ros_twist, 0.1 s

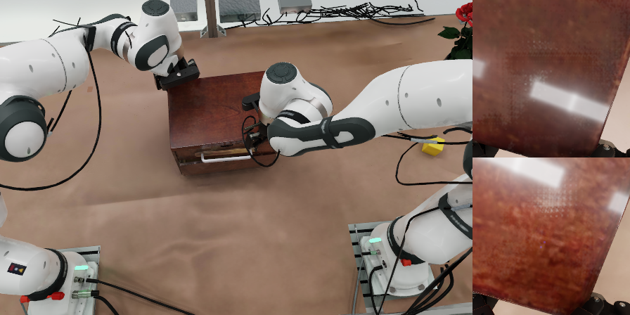R 325 -152 163, 0 1 -100, 32 -95 -1, 88. L 576 124 164, 0 -2 -100, -32 95 -2, 88. Camera -146 -16 1102, 42 -3 -91, -9 -100 -1

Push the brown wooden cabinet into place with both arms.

right_twist: {linear: {x: 0.001, y: -0.008, z: 0.006}, angular: {x: 0.00, y: 0.00, z: 0.00}}
right_gripper: {position: 0.088}
left_twist: {linear: {x: 0.002, y: 0.005, z: -0.003}, angular: {x: 0.00, y: 0.00, z: 0.00}}
left_gripper: {position: 0.088}
